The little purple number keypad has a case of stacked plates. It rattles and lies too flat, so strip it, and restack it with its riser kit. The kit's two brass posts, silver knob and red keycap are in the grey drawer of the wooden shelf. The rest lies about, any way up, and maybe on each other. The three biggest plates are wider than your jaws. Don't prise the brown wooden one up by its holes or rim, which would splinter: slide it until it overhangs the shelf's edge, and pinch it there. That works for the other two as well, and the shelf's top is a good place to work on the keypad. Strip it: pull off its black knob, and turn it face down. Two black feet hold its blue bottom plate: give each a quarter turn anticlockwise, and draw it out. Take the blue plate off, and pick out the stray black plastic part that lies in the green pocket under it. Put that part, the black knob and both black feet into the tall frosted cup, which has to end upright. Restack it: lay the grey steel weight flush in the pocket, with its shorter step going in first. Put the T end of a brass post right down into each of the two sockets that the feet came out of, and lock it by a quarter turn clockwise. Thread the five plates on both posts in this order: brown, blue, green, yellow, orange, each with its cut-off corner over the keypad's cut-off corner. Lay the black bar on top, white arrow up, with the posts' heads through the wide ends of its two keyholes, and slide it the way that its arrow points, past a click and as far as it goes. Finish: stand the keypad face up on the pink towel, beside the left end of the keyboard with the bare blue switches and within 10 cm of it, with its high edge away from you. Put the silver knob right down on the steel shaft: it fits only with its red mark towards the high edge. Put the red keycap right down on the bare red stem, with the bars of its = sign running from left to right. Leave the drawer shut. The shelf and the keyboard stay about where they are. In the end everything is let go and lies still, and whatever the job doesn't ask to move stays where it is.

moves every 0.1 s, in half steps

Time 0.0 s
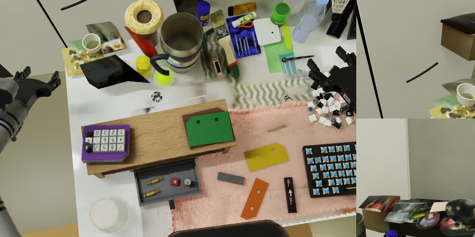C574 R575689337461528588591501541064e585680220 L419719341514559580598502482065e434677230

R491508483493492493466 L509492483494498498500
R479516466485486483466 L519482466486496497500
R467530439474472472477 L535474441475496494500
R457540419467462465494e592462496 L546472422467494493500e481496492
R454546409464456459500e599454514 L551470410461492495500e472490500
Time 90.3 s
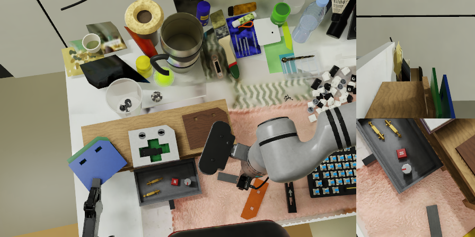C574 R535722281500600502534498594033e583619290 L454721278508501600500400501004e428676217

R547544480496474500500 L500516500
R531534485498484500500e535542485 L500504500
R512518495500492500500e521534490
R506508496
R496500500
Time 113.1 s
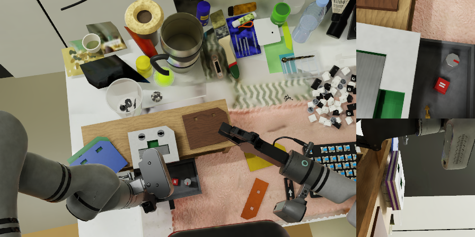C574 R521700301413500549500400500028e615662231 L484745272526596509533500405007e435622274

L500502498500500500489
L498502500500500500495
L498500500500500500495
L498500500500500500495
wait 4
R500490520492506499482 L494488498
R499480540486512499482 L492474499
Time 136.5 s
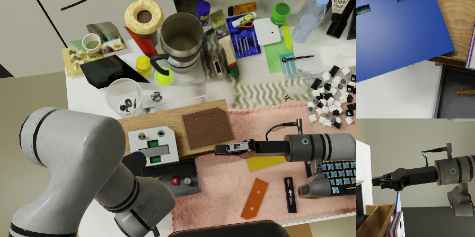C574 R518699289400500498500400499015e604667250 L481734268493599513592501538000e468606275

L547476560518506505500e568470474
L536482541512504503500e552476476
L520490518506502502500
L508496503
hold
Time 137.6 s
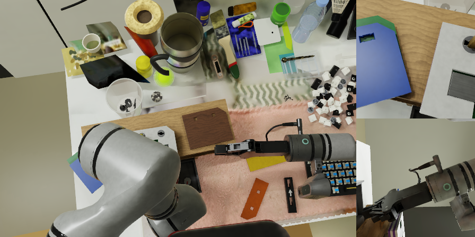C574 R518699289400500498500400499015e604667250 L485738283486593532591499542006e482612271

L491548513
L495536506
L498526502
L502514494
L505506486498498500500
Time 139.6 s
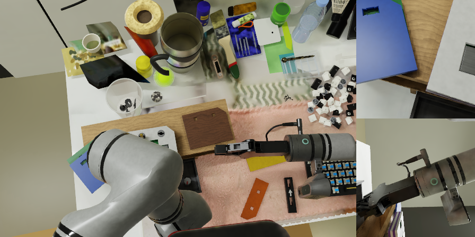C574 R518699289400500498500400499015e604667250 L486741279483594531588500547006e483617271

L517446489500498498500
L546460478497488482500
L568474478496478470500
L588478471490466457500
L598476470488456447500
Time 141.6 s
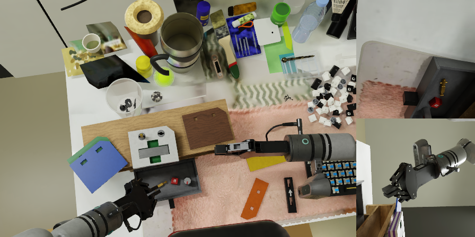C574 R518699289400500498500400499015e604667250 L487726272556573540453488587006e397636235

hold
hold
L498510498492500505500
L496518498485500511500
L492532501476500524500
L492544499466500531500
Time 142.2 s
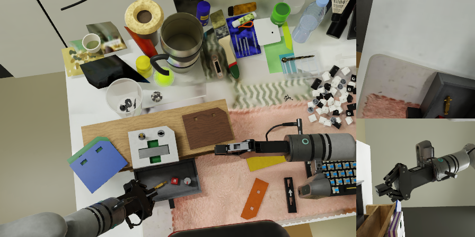C574 R518699289400500498500400499015e604667250 L485732271546584529452496588006e403633248

L503550514484500525500
L513552533505500516500
L517548517502500506500
L517538513496502500500
L513526507490502499500
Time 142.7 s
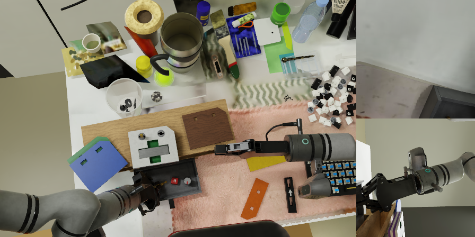C574 R518699289400500498500400499015e604667250 L487743276538589525452495588006e416636261

L510518503486502497500
L506510502492502499500
L500504502498500500505
L498504496500500502505
L498502498
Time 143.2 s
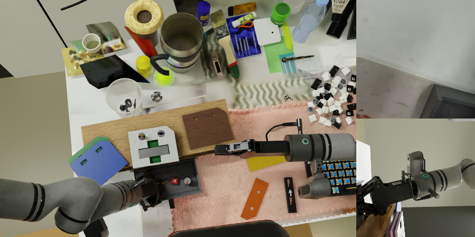C574 R518699289400500498500400499015e604667250 L488745277539590521452500588009e419634264

hold
hold
hold
L500502498500500500490
L500502498500500500490
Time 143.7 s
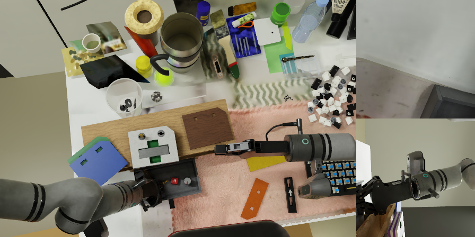C574 R518699289400500498500400499015e604667250 L488745277538590521452500588005e419634264

L500500498500500500495
hold
hold
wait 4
R492492497490506497495 L496492498508500501496
R484484495481512492495 L492484497516500503496
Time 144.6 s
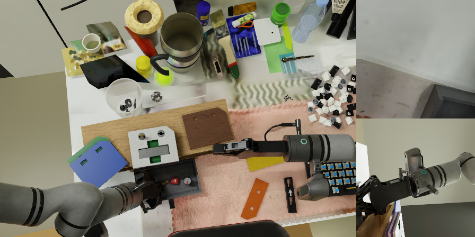C574 R517698290400501499499400503015e605667248 L488744276538589523453497588005e418635263

R475474492471522484500 L489474487508500501496
R469466492460530479500 L485466483
R467462491460534479500 L480458480494502498496
R469464492460536479500 L480452472492504497496
R477472494471530484500 L478444474513516491496
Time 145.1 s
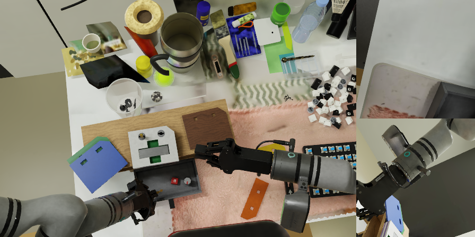C574 R507688287405521523490410543012e620655233 L485733270542588524457496590005e410628256

R486480499481524490500e527454514 L480438478535526485496
R494492502492512495500e511478511 L481428488549530484496
R498494500 L488416499557532483496
L495414516563532487496
L500418526565530491496
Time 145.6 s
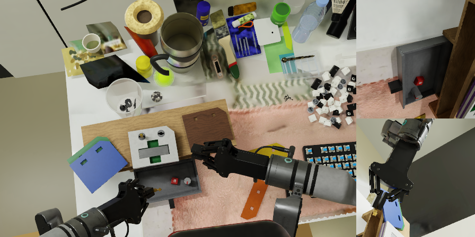C574 R506687287408526529491413549012e624650235 L485710272564561547481453587005e392628224

L509424541566524495496
L516430549562518495496
L531428564562520493496
L544414573568526494496e503506588
L551424558556522495496e508514572
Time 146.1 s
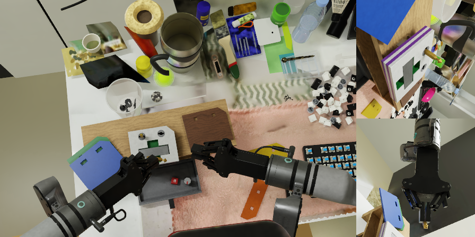C574 R506687287408526529491413549012e624650235 L489694286573532561489418556005e392632219

L534458541530510498496
L512490521510502499496
L503494508
L500500502
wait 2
R480506506
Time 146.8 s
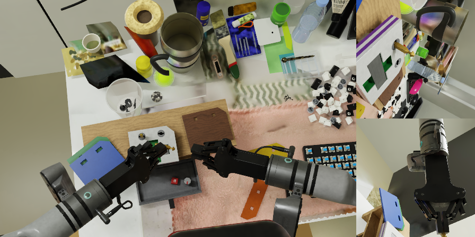C574 R505687287408526529490413549012e623650236 L492690290575526561490413549005e393635223

R463510509500504498500
R449510514
R443508517502502500500
R455508516
R465506511
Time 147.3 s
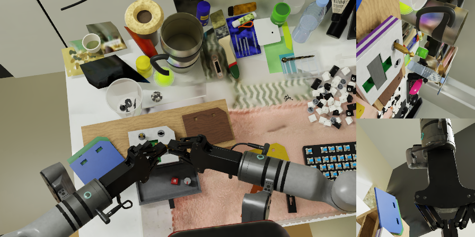C574 R494690290409527531491413549012e618653249 L492690290575526561490413549005e394635223

R482504505
R494498502
R500500500
hold
R498500500500500500489
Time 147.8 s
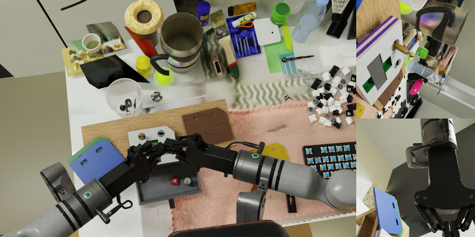C574 R492690291409527531491413549012e617654251 L492690290575526561490413549005e394635223

R498500500500500500489
R500500500500500500495
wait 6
L500500500500500500514
L500500500500500500512
L500500500500500500509
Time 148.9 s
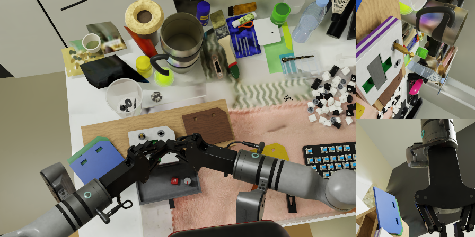C574 R492690291409527531491413549005e616652253 L492690290575526561490413549014e393634223

hold
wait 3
R498504504503498490495 L485496487
R497508506508496477495 L470490474
R497510518517492460496 L467496471507504513500
R498512526520490448496 L474504472514510525500e492454503
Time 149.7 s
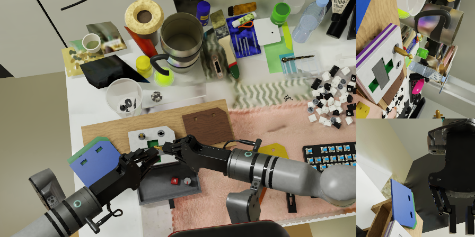C574 R492694291415544529471415544005e609636271 L487690285574529560497411546015e392629221

R495512535523482438496 L482520471523520540500e495456510
R493512533522476432496 L486526475534528553500
R491510535520472430496 L490532473537534559500
R487508535516468430496 L488536471535538559500
R486512529508466429496e356400478 L487538469535540557500e500476500
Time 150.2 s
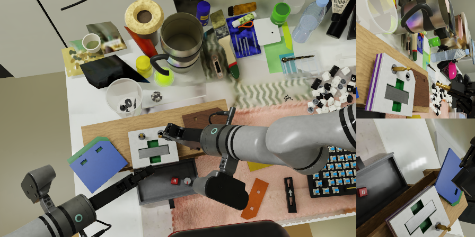C574 R492698297441577524426436522005e578599288 L485696279573545552546412512015e391621221

R484516521502462422496e354444480 L487538469535544555500e499488490
R475514514495452416496e347498489 L490532471528542548500
R469516494484444409496e326544488 L490530473526538542500
R469522460469442412496e322576483 L494526476517528531500
R470530428457442421496e317598467 L496518480512522521500
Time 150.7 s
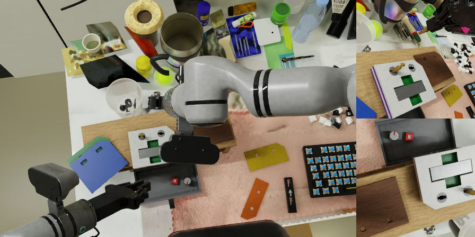C574 R491701314485596523401486496005e553600287 L482705272566563540575443467015e391625213

R479546413458460449496e369592471 L499508490507512509500
R490558427470480476496e432572481
R505538467489496491496
R506510498
hold
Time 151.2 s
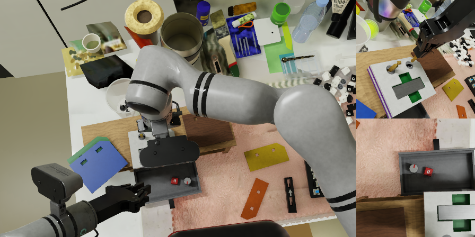C574 R489709303499600506401500484005e538612284 L482705272566564539575446463015e391625213

hold
hold
hold
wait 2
R502508500502500502496
R502514496
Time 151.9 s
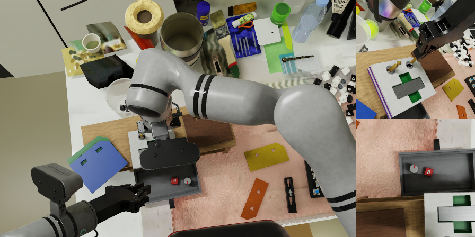C574 R489710303499600507401500483005e538612284 L482705272566564539575446463015e391625213

R502514498
R500510502
R500514502
R500518502e506524505
R502520502e506526505
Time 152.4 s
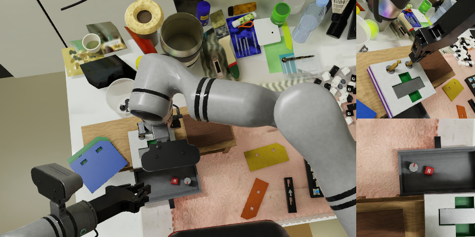C574 R489713303499600508401500483005e538615284 L482705272566564539575446463015e391625213

R504520500
R500512500
R500506498
hold
hold
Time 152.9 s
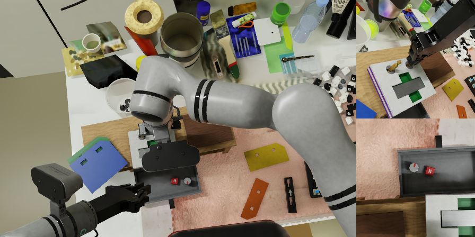C574 R489715303499600508401500484005e538617284 L482705272566564539575446463015e391625213

hold
R502502500500508502496
R502500500500516502496
R502500500500520502496
R502500498500524502496
R502500498498538502496
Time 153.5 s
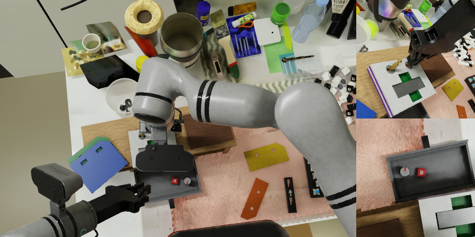C574 R489715303498600508400498503005e539617285 L482705272566564539575446463015e391625213

R502500500498550502496
R502500498498562504496e502514502
R502500498498570504496e506516503
R504502500498574504496
R504502498498576504496
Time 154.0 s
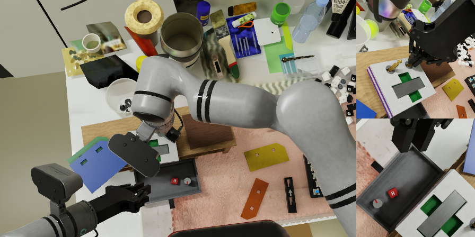C574 R489715303499600507423494563005e539618285 L482705272566564539575446463015e391625213

R502500498498574504496
R502500498498572504496
R502500498498564504496
R500500498500556504496e504514502
R500500498500542502496e504514502
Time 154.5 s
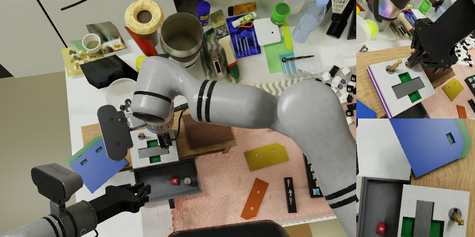C574 R489715303499600507473493596005e539619285 L482705272566564539575446463015e391625213

R504502500498526500496
R502500498498520500496
R502500498500518500496
R502500498500510500496
hold
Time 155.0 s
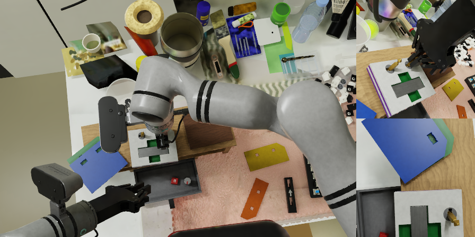C574 R489715303500600507488493599005e539620285 L482705272566564539575446463015e391625213

hold
hold
R500500500500500500514 L500500500500500500534
R500500500500500500511 L500500500500500500534
R500500500500500500508 L500500500500500500523
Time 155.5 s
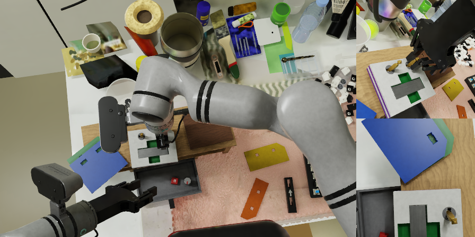C574 R489715303500600507488493599015e539619285 L482705272566564539575446463046e391625213

L500500500500500500506
hold
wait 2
R500484500 L499492514498498502500
R502468500 L496484528496498504500
R510458501502496502500 L500470552495496508500e502492544
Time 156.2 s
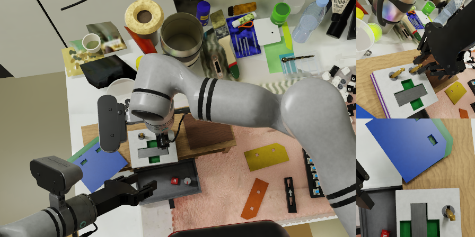C574 R490711302500600507487493599015e541617286 L481703276563567539577446467048e392625217

R518458503504494502500 L502464570493492511500
R548464504508484501500 L509460590493492517500
R577472504510474501500 L514464597488490519500e531482628
R597472506514470499500 L525466604490488523500e552472648
R601468508516468501500e616476515 L533472604488486525500
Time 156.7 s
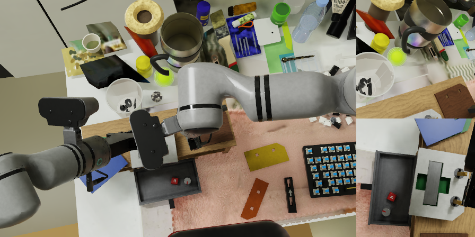C574 R506703301497599514466486593015e559608290 L483695300546580538589457484048e400621244

R601468506516466501500e619482504 L550488598486484527500
R607470507516468499500 L560502593484482527500
R605470505516470499500 L576524574484482529500
R603468506518470499500 L581540560482478530500e682488595
R599470504518470497500 L589560533484482529500e690500565
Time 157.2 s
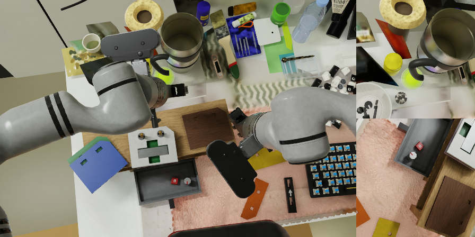C574 R532696300492596526438475574015e588601286 L496701323515594532598481509048e436618273

R593470504516474497500 L592568519488482527500
R573476504512482497500 L584574497490486523500
R557482505510488497500 L575574484490490519500
R527490506506492500500 L554560475491494513500
R508496505 L538544475495496508500
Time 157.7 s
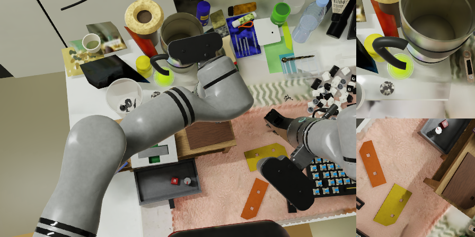C574 R547692300491594532427471562015e603595276 L513717324495597526598499522048e473625274

R498498502 L519522484
L509508491
L502502496
R498498502
R498498502
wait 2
L500514498
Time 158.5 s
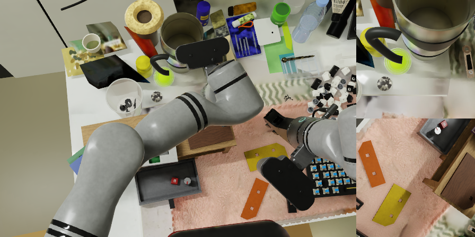C574 R546692300490594533427471562015e604595276 L514719322494597525598500522048e477627273

L500528498
L501528492
L501520488
L499510482500492500500
L494504478500486500500
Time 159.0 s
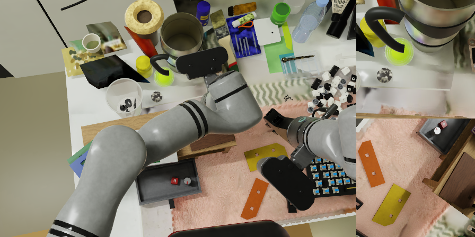C574 R546692300490594533427471562015e604595276 L515723319493597525597500526048e477629272

L492502477500486500500
L490500479502486500500
L492500479500486500500
L492500481500486502500e502486502
L495500488500492502500e504486500
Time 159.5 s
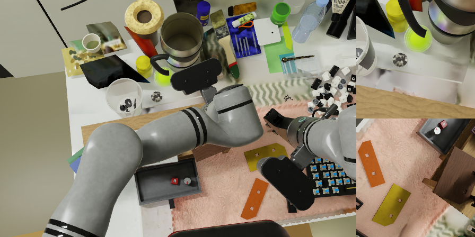C574 R546692300490594533427471562015e604595276 L513724314490597524592500539048e476628273

L502498496
hold
hold
hold
L498482506500500500467
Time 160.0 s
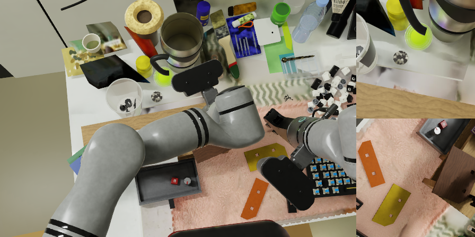C574 R546692300490594533427471562015e604595276 L513723313490597523592500539043e475627273

L497466510500500500467
L512452521501504486477
L528448524502510474494
L538464527507516457500
L548480522508522445500
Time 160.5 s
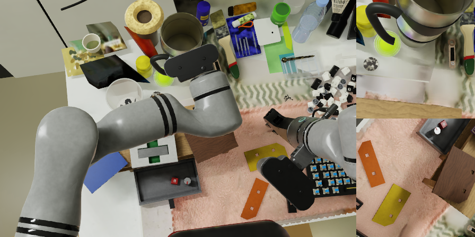C574 R546692300490594533427471562015e604595276 L521713317515595526594477527016e461623276

L544492500509518439500
L539496481511512437500
L530498451513510435500e364562461
L519496440515502435500e372586434
L504488429517496436500
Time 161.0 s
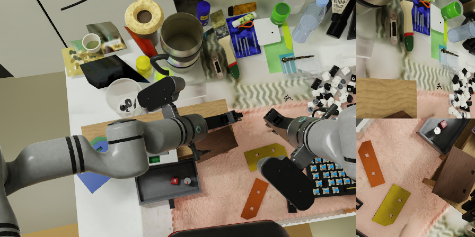C574 R546692300490594533427471562015e604595276 L531710308567566533567426512016e429640264

L494484422519490438500
L470488422517478438500
L456486425515470441500
L430496431516462445500
L415508437514456449500
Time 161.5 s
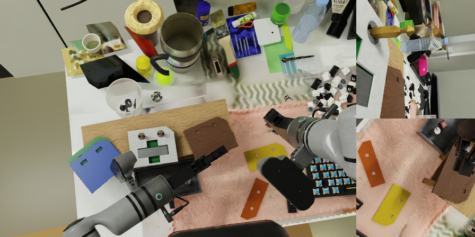C574 R546692300490594533427471562015e604595276 L523706291581522554523403504016e416669218

L407530447511456461500
L387542473509448465500
L425564490505460482500
L488556503503476492500
L517544515502484494500
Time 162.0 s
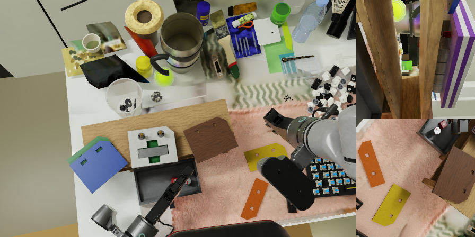C574 R546692300490594533427471562015e604595276 L506721283561501579501400500016e426676213

L524536520500488496500
L517516515502492498500e542516517
L510502503e515506515
L502496502
hold
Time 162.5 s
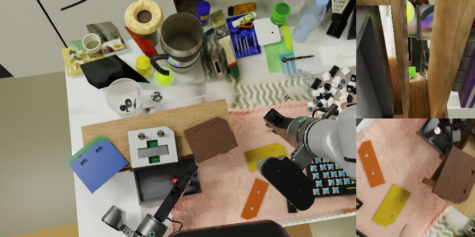C574 R546692300490594533427471562015e604595276 L508724285557500582500400500016e435679215

hold
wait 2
L511500513
L520500524
L522498528
L518500527e513500537
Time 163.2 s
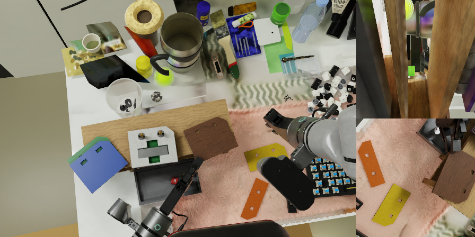C574 R546692300490594533427471562015e604595276 L512724289557500582500400500016e436680218

L509502515e509500531
L505498508
hold
hold
hold
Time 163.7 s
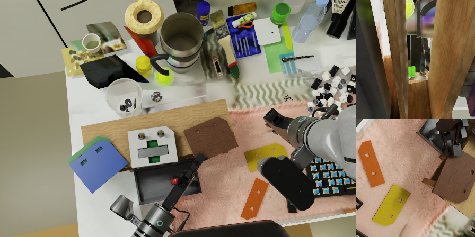C574 R546692300490594533427471562015e604595276 L513724291557500582500400500016e438680221

L500500500500500500484
L500500500500500500484
L500500500500500500492
hold
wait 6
R481498512499502514500 L508490495
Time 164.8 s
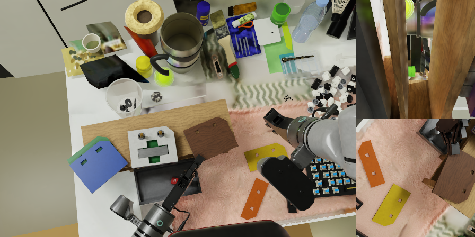C574 R545692300488594532428469562015e605596275 L513724291558500582500400500004e437679222

R462496521496502526500 L515482491
R439502537491504543500 L511462487
R420510547487504557500 L499446488e453482518
R412524551481506566500 L470452474498502500497e438472523
R408536550478506568500 L447464462498506502497
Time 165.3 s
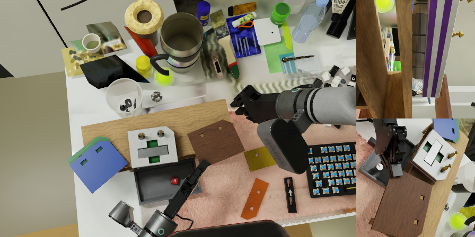C574 R526694312447581524447446565015e613609271 L513713285559500581500400500004e427675224

R411548543475506562500 L418474455498508506497
R415556539471504559500 L402474452497512506497
R432552522474502546500e463664491 L389472465497516510497e409416540
R446542504477502534500 L386466479499518512497e418402553
R468522497489498517500 L393458517499520512497
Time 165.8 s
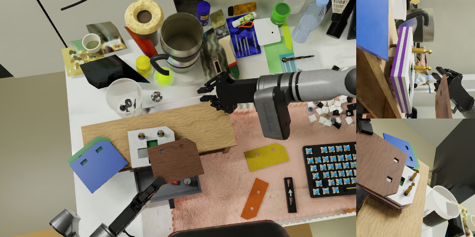C574 R511705321420558514470441575015e609643270 L488705276569507572506400504004e407657230

R485506493495500506500 L403454542499522512497
R496500496 L438474553503516510497
L470500549503510508497
L494524525500506502497
L499536510
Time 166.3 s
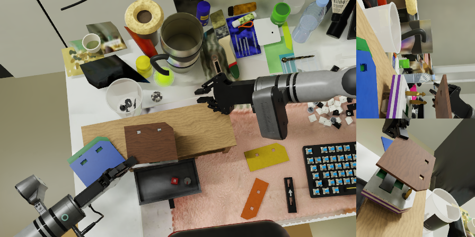C574 R510705321419557513471442576015e608645270 L477703286576511564512401503004e402643240

L504524498
L504506498
hold
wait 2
L500504502
L500508504
